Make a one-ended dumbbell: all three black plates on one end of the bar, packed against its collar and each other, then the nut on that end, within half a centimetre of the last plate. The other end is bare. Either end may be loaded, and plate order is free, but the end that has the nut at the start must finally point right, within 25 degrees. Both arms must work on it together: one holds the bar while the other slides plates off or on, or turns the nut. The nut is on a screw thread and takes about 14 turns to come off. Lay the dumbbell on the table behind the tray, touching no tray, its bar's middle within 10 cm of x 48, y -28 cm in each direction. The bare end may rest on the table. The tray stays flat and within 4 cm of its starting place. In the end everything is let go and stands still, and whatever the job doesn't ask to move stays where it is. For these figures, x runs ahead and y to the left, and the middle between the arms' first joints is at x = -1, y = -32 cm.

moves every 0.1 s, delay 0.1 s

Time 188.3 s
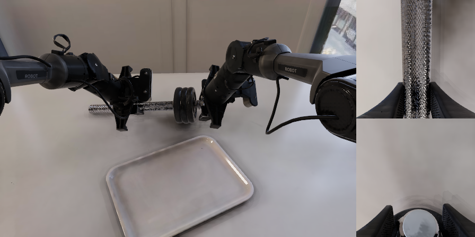C540 R514608387470586541495542409051 L473609390533579551495556417025

R496466490
R495465487
R497486486
R500511485
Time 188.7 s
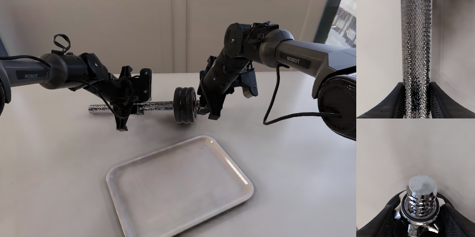C540 R513600382470587539495539408051 L473609390533579551495556417025

R504532497
R506543507
R504537506
R505524510496500500500
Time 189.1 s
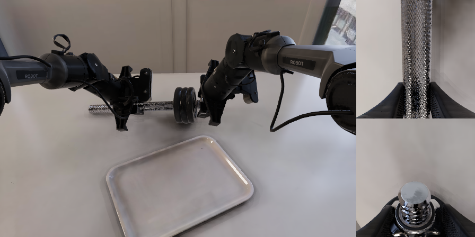C540 R514607384470585544494544410051 L473609390533579551495556417025

R503510515496500500500
R499488509496500500500
R497469501
R497466490
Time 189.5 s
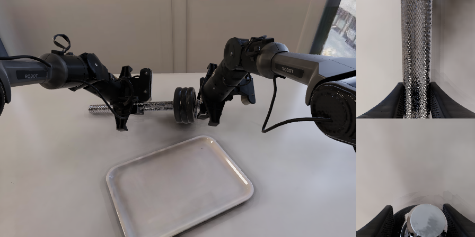C540 R513607386470587539495539408051 L473609390533579551495556417025

R496464487
R497486486
R501511485
R504532497
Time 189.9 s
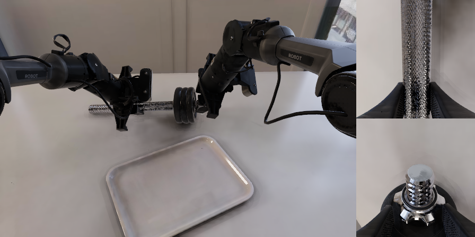C540 R513600382470586540494541409051 L473609390533579551495556417025

R506543507
R505536506
R505524510496499500500
R503510515496499500500
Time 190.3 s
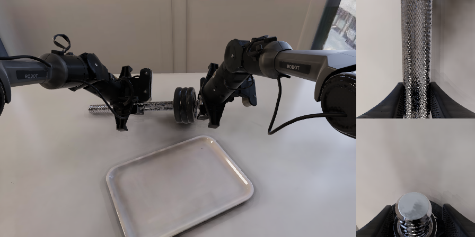C540 R514608385470585543494543410051 L473609390533579551495556417025

R499488509496499500500
R497469501
R496465490
R495464487
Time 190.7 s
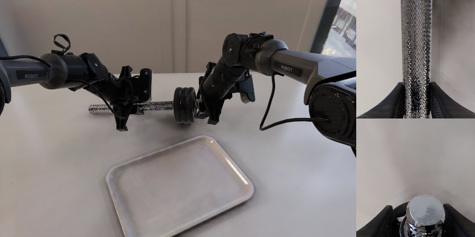C540 R513605385470588537495538408051 L473609390533579551495556417025

R497486486
R500510485
R504532497
R505543507
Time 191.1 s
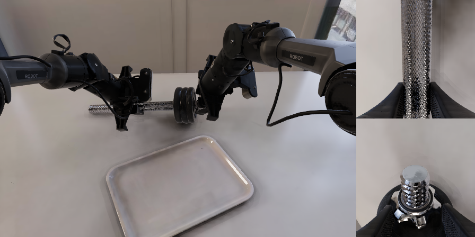C540 R512602382470586542494543410051 L473609390533579551495556417025

R504537506
R505524510497500500500
R503510515496500500500
R499489508496499500500
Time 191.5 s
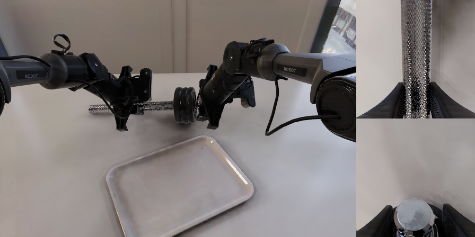C540 R513609386470585542495543410051 L474609390533579551495556417025

R497470500497500500500
R497466490
R495464487
R497485486
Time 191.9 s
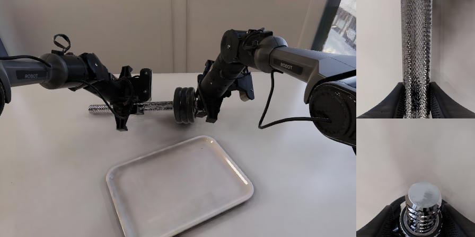C540 R512602384470587538495538408051 L474609390533579551495556417025

R500510485
R504532497
R506543507
R505537506
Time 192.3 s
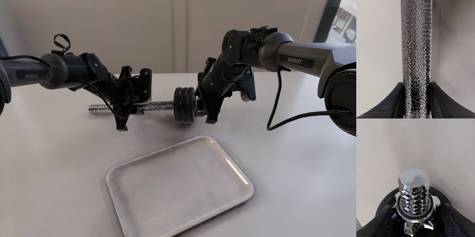C540 R512604383470585544494544410051 L474609390533579551495556417025

R505524510496500500500
R503510514495499499500
R499488508496499500500
R498469501
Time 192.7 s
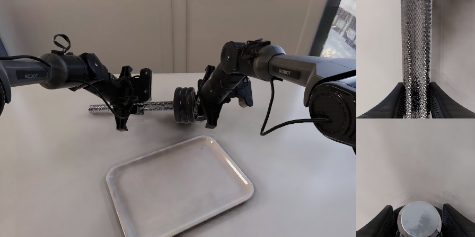C540 R512609387470586541495541409051 L474609390533579551495556417025

R498471493
R498476493
R499481495
R500486496
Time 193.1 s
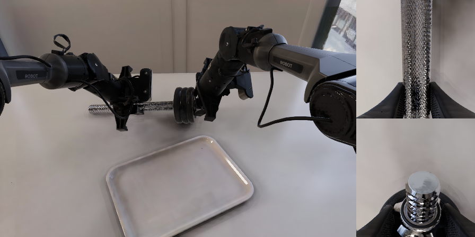C540 R511602384470587538495539408051 L474609390533579551495556417025

R500490496
R499492495
R498494494
R498496495
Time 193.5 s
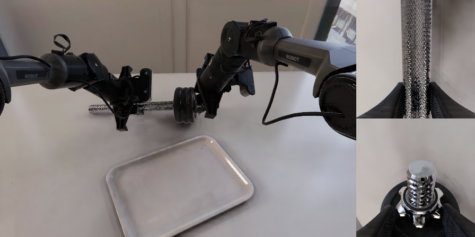C540 R511599382469586540494540409051 L474609390533579551495556417025

R499498497
hold
hold
hold
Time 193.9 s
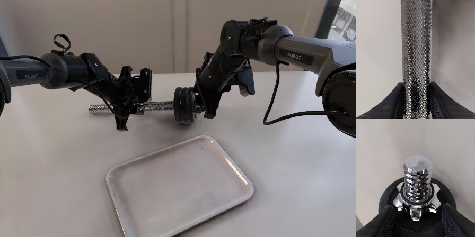C540 R510599382469586540494540409051 L474609390533579551495556417025

R502508503
R503516507500501500500
R505530506
R507543504
R507539502
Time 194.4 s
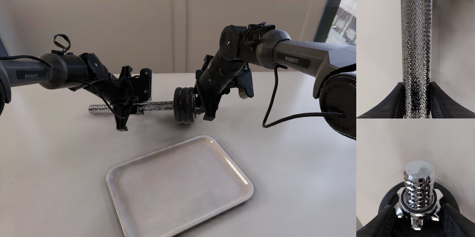C540 R511604383470586542494542409051 L474609390533579551495556417025

R506522510
R504509515497500500500
R501490509496500500500
R498472502
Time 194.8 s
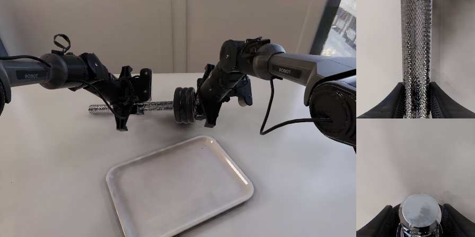C540 R512608387470586541495541409051 L474609390533579551495556417025

R497468492
R496467489
R498487487
R501510485
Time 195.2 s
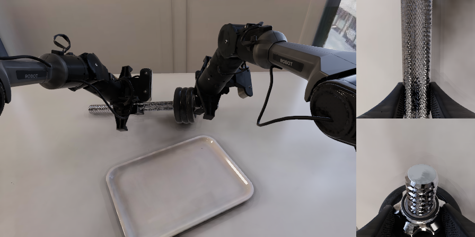C540 R510600383470587539494539408051 L474609390533579551495556417025

R504530496
R505542507
R505530514
R505518519497500499500
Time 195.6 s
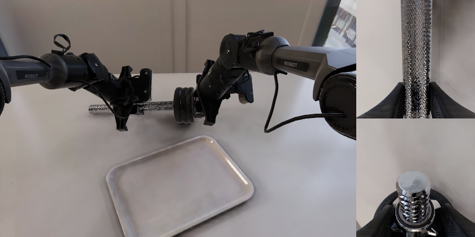C540 R511607385470585543494543410051 L474609390533579551495556417025

R502493511497500500500
R498471502
R497467492
R496466488
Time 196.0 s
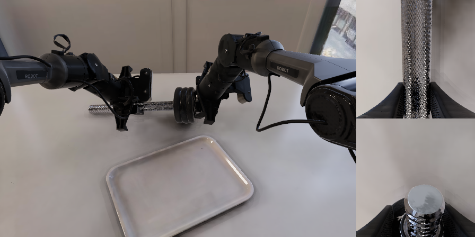C540 R511605385471588538494538408051 L474609390533579551495556417025

R498486486
R501510485
R505531496
R506542507
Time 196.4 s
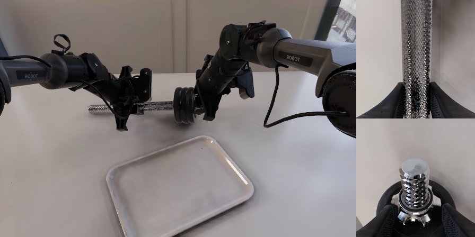C540 R511602382470585543493543410051 L474609390533579551495556417025

R505530514
R505518519496499499500
R501493511496499499500
R498471502497500500500
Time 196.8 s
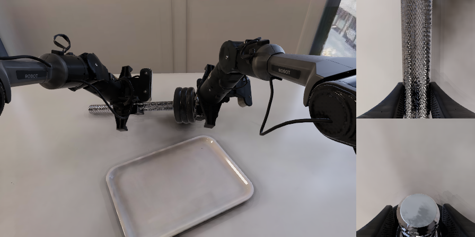C540 R511608387470586541494541409051 L474609390533579551495556417025

R497467491
R496466489
R498487487
R501510485
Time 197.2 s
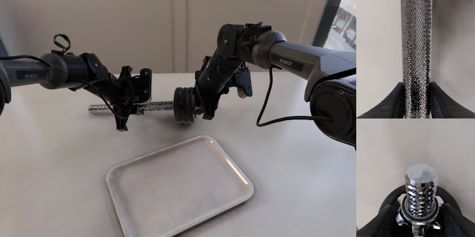C540 R510600383470587540494539408051 L474609390533579551495556417025

R505531496
R506542506
R505530514
R505518519496499500500
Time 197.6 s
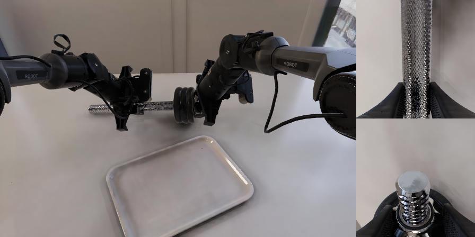C540 R512607385471585544493544410051 L474609390533579551495556417025

R501493511496499500500
R498471502
R496467491
R495466488
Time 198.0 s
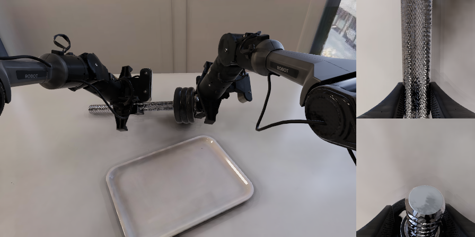C540 R511605385471588538495538408051 L474609390533579551495556417025

R498487486
R501510485
R505531496
R506542507
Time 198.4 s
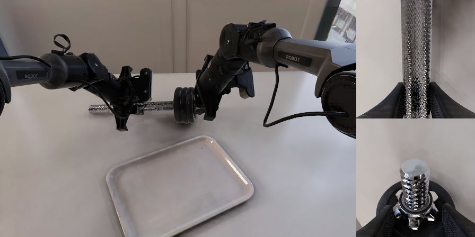C540 R511602382470586542493542410051 L474609390533579551495556417025

R505530515
R505518519497500500500
R501493510496500500500
R497471502
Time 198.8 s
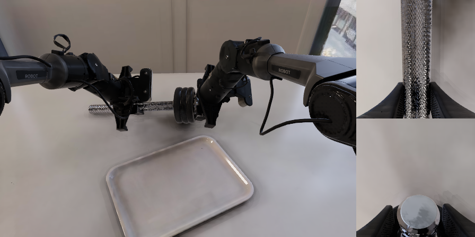C540 R512608387470586541494541409051 L474609390533579551495556417025

R496467491
R495467489
R497487486
R500510484
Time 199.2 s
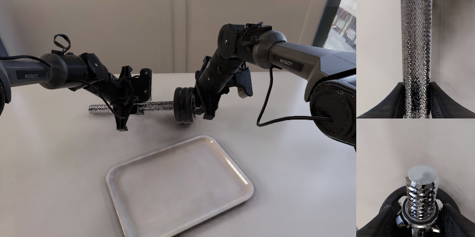C540 R510600383470587539494539408051 L474609390533579551495556417025

R504531495
R506542507
R506529515
R506518519497500499500
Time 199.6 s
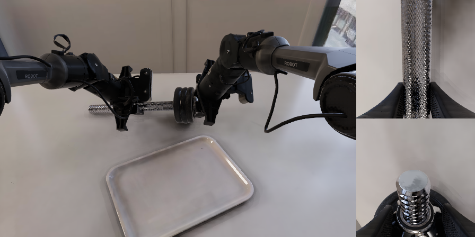C540 R511607385470585543493543410051 L474609390533579551495556417025

R502494510496500499500
R498472502
R496467492
R495467489
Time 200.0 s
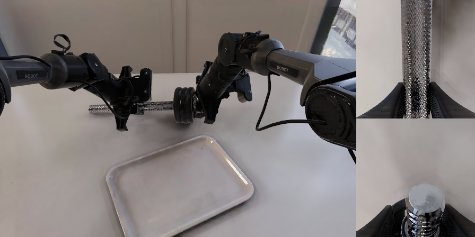C540 R511605385471588538495538408051 L474609390533579551495556417025

R497487486
R500509484
R504531495
R506542506
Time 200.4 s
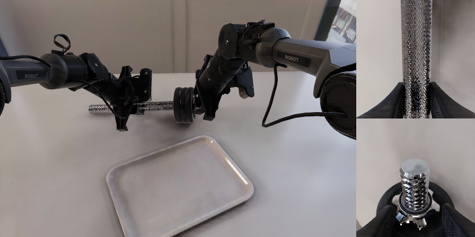C540 R511602382471586542493542410051 L474609390533579551495556417025

R505529515
R504518519497499500500
R501494511496499500500
R498473502
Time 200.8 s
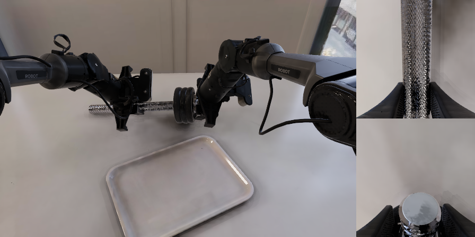C540 R512608387471587541494541409051 L474609390533579551495556417025

R497472494
R497477494
R497481495503501502500
R498485495503501501500
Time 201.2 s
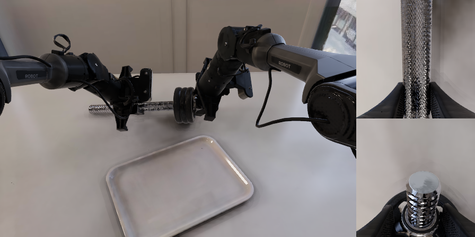C540 R511602384471588538495538408051 L474609390533579551495556417025

R498489495
R498493494
R498496493
R498498495
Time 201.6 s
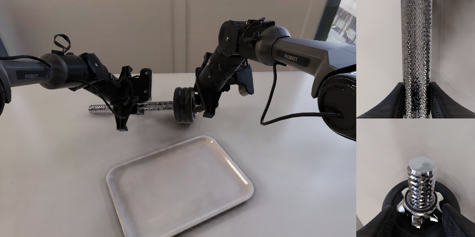C540 R510599382471587541493540409051 L474609390533579551495556417025

R499499497
hold
hold
hold
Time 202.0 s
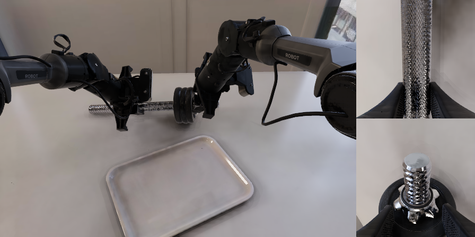C540 R510599382471587541494540409051 L474609390533579551495556417025

hold
R502508504
R503516508
R505530507
R507543504
R507537502
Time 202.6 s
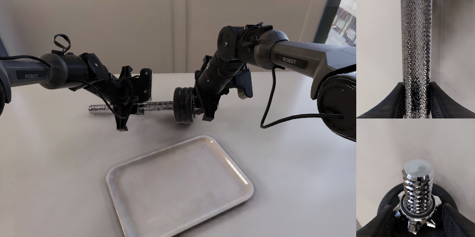C540 R511604383471586542494542410051 L474609390533579551495556417025

R506521509
R505510515496500500500
R502491510496500500500
R499473502
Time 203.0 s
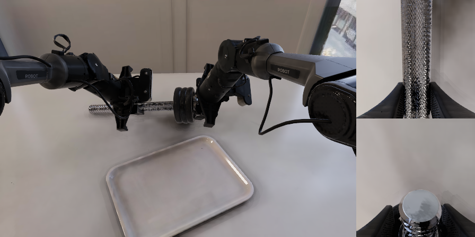C540 R511608387471587541495541409051 L474609390533579551495556417025

R498468493
R497467489
R498487487502501502500
R500509485
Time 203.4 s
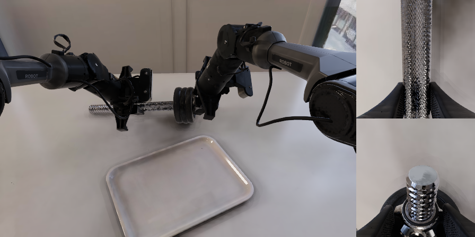C540 R511600383471587540494540408051 L474609390533579551495556417025

R503530495
R505542505
R504527515
R504516519
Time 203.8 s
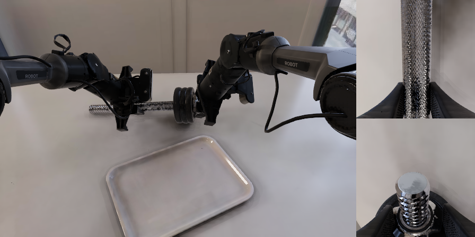C540 R512607384471585543493543410051 L474609390533579551495556417025

R500493511497499500500
R498472502
R496468492
R495467489
